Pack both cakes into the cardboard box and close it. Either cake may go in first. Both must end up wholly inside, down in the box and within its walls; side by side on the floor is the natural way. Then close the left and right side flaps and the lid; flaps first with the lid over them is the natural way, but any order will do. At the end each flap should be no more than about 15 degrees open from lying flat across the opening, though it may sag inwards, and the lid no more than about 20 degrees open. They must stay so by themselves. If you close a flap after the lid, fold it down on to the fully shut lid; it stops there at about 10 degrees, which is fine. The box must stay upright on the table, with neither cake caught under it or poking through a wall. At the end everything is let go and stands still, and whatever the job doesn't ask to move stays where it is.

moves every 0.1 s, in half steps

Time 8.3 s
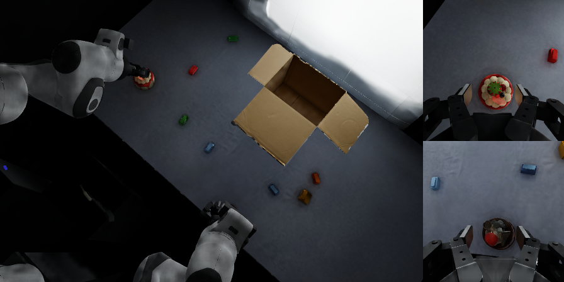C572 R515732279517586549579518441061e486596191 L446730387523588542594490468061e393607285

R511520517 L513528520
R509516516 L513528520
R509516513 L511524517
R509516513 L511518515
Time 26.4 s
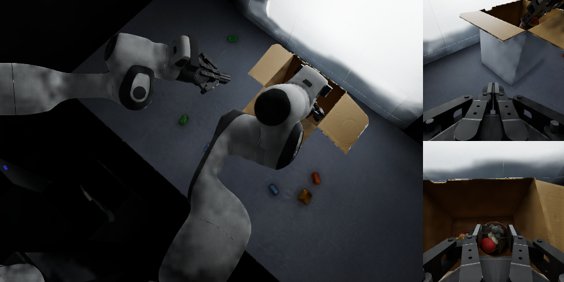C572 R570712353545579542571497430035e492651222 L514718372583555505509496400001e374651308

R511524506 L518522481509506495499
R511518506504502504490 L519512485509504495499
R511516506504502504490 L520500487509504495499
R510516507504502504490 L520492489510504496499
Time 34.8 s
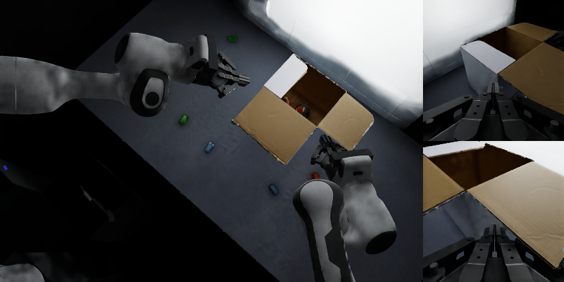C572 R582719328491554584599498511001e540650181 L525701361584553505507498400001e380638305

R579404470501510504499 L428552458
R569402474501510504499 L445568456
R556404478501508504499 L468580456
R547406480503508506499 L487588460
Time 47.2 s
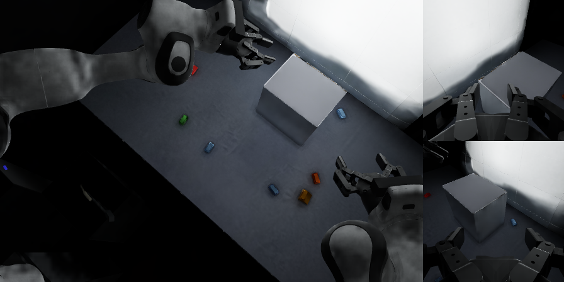C572 R588687307494553585600500507085e541628157 L540686375585552506507500400044e398638301

L442490491500500503540
L452490493500502503537
L461490493501502501528
L465488495501502501519
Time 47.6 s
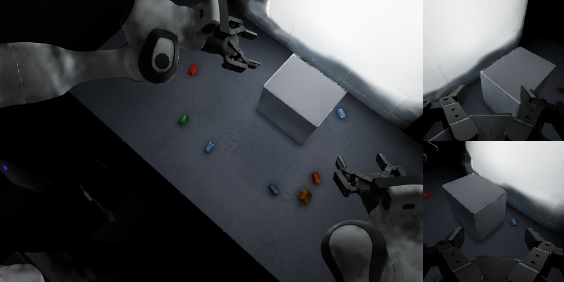C572 R588687307494553584600500507085e541628157 L532685375585553505507500400074e391634302

L466488499501500501510
L470490500
L474490502
L479490501
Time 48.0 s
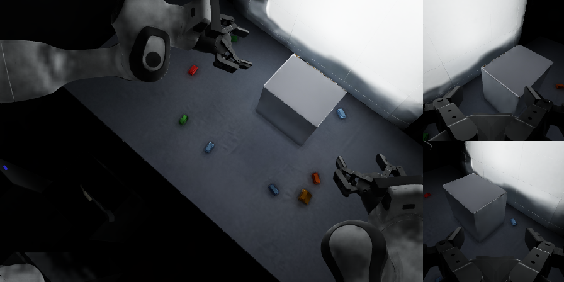C572 R588687307494553584600500507085e541628157 L528684375585553505507499400084e386632302

L480490502
L480490502
L484490504
L490492504
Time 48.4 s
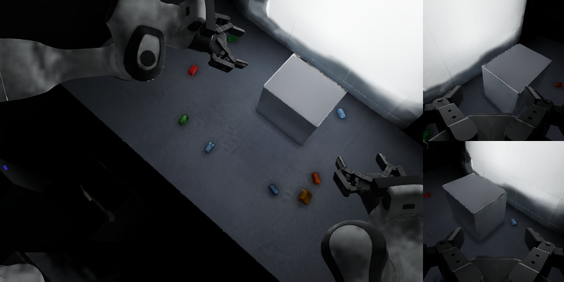C572 R588687307494553584600500507085e541628157 L525683375585553505507500400084e384631302

L496494501
L499494501
L501494501
L500494503
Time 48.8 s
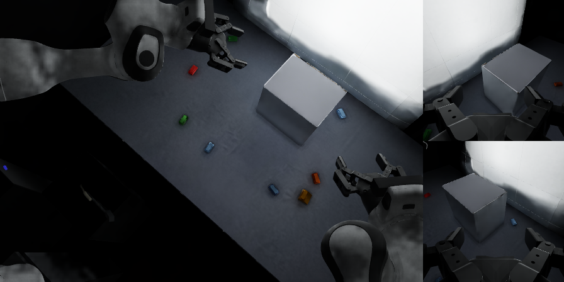C572 R588687307494553584600500507085e541628157 L525683375585553505506500400084e383630302

L498494504
L500496503
hold
hold
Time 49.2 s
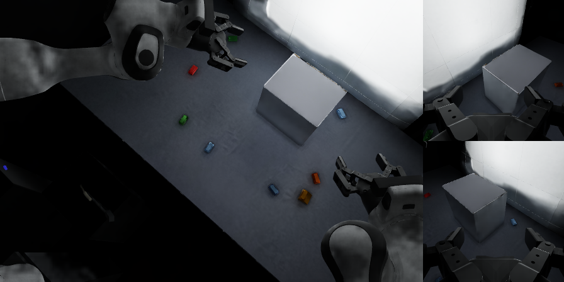C572 R588687307494553584600500507085e541628157 L525682375585553506507500400084e383630302

hold
hold
hold
hold
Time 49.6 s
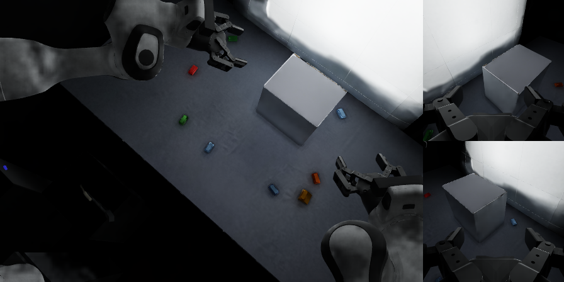C572 R588687307494553584600500507085e541628157 L525682375585553506507500400084e383630302

hold
hold
hold
hold
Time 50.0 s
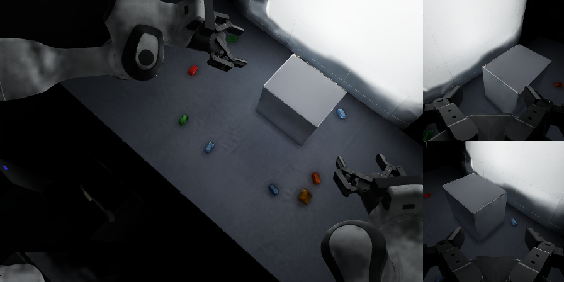C572 R588687307494553584600500507085e541628157 L525682375585553506507500400084e383630302

hold
hold
hold
hold
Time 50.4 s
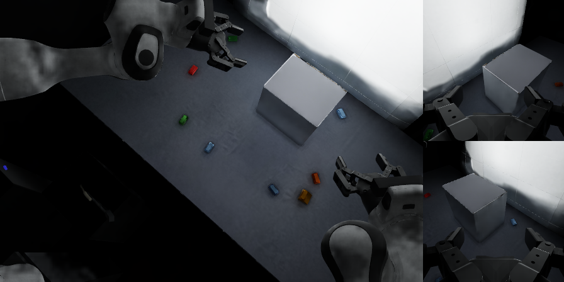C572 R588687307494553584600500507085e541628157 L524682375585553506507500400084e383630302

done
